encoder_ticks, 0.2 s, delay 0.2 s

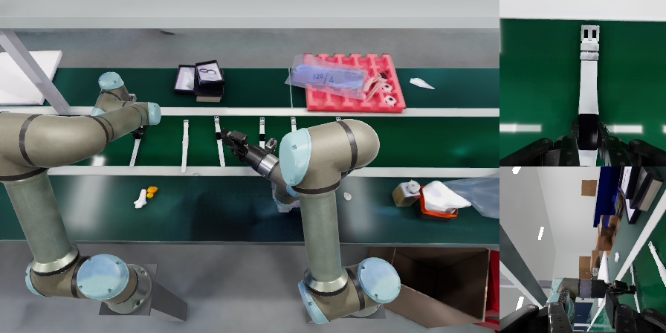R joints 106 -51 128 -257 -54 -89, 467 64 229, 62 79 0, 0 0 -100, 44. L joints 86 -59 99 -130 -90 177, 623 466 25, 0 0 -100, 0 -100 0, 23. Camera -161 -36 1083, 51 1 -86, 1 -100 -1
3255,1464,3503,-880,1430,1033,44,3024,1372,3174,569,1026,4059,23

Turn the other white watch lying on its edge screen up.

3226,1460,3521,-894,1459,1033,43,3024,1380,3176,562,1026,4060,50
